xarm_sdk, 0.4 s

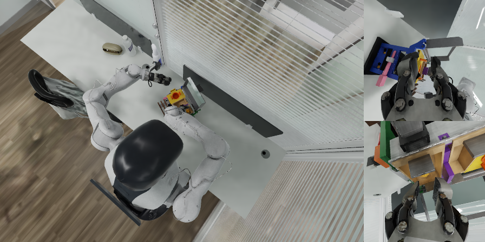R 414 79 187, 49 -3 -87, 53 80 27, 29. L 504 309 212, 54 -78 -31, 19 -24 95, 24. Camera 139 -96 1312, 17 13 -98, 63 -77 1
right.set_servo_cartesian([413.9, 78.6, 187.5, 162.8, 24.0, 139.5])
right.set_gripper_position(206)
left.set_servo_cartesian([504.2, 309.4, 211.7, 108.0, 1.1, 34.8])
left.set_gripper_position(170)

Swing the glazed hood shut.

right.set_servo_cartesian([411.5, 75.9, 232.2, 162.4, 24.1, 139.4])
right.set_gripper_position(209)
left.set_servo_cartesian([504.2, 309.2, 211.6, 108.1, 1.1, 34.8])
left.set_gripper_position(168)
